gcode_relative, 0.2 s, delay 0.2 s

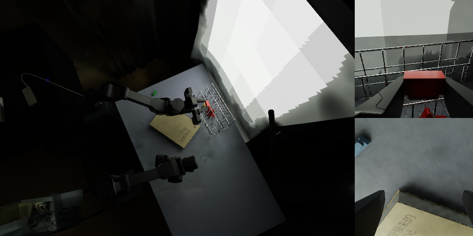R 315 -242 93, 16 25 -95, -85 52 0, 68. L 568 -54 163, 96 -16 -21, -17 -99 0, 28. Camera 293 -323 1193, 11 24 -96, 91 -42 -1

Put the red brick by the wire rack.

T1 G91 G1 X0.0 Y0.0 Z0.0 A0.0 B0.0 C0.0 S69.1
T2 G91 G1 X3.3 Y-0.7 Z-3.7 A0.0 B-0.1 C0.2 S0.0
